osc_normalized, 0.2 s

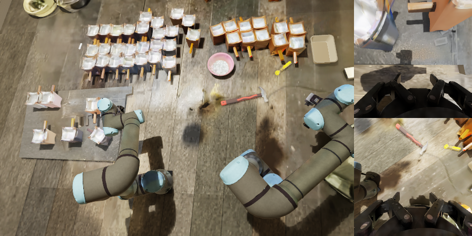R 329 -494 283, 0 0 -100, 77 -64 0, 88. L 370 560 86, 0 5 -100, 100 -2 0, 87. Camera 1 -2 1441, 27 15 -95, 4 -99 -14

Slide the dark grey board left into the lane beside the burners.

done
